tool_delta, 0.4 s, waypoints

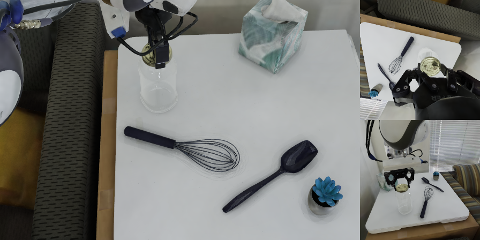R -51 833 751, 0 100 0, -24 0 97, 67. Camera 1002, 0 82 57, 100 0 0

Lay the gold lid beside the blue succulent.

R501499491500500500460
